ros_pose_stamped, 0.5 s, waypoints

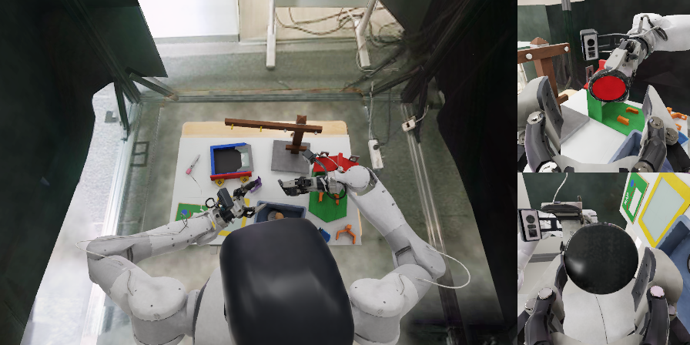R 401 -73 225, 1 96 -27, 14 -27 -95, 67. L 365 23 261, 44 -84 32, -89 -46 0, 84. Camera 29 17 1239, 39 1 -92, 0 -100 -1
right_pose: {position: {x: 0.4006, y: -0.0731, z: 0.2245}, orientation: {x: -0.794, y: -0.054, z: -0.046, w: 0.603}}
right_gripper: {position: 0.0665}
left_pose: {position: {x: 0.3648, y: 0.0225, z: 0.2613}, orientation: {x: 0.499, y: -0.303, z: 0.695, w: 0.420}}
left_gripper: {position: 0.0839}

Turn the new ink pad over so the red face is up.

right_pose: {position: {x: 0.3955, y: -0.0683, z: 0.2471}, orientation: {x: -0.748, y: -0.025, z: -0.022, w: 0.663}}
right_gripper: {position: 0.0257}
left_pose: {position: {x: 0.3639, y: 0.0058, z: 0.2553}, orientation: {x: 0.500, y: -0.304, z: 0.694, w: 0.420}}
left_gripper: {position: 0.0844}
